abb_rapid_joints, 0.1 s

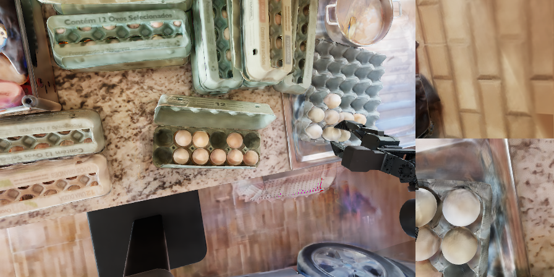R joints 77 -51 -64 -114 12 -2 59, 212 -597 80, 24 -4 -97, 95 -18 25, 39. L joints -3 11 29 -147 -4 70 -52, 488 322 287, 92 -30 -25, -31 -95 -1, 95. Camera 307 -89 694, -7 -22 -97, -14 -96 23
T_ROB_R: MoveAbsJ [77.4,-50.9,-63.8,-113.8,12.2,-2.2,59.2], vmax, fine, tool0;
T_ROB_R: g_MoveTo 39.1;
T_ROB_L: MoveAbsJ [-3.4,11.2,29.3,-147.0,-3.9,70.2,-51.5], vmax, fine, tool0;
T_ROB_L: g_MoveTo 94.6;

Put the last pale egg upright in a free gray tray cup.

T_ROB_R: MoveAbsJ [77.3,-51.3,-62.9,-113.2,12.6,-2.1,58.4], vmax, fine, tool0;
T_ROB_R: g_MoveTo 32.0;
